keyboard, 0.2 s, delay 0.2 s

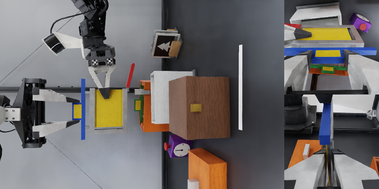R -470 -1 -6, 0 13 -99, -100 -5 -1, 4. L -462 -77 -48, -1 100 -1, 1 -1 -100, 40. Camera 227, -98 17 -2, 17 98 0

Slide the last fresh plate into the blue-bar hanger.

R> x4 L> x40
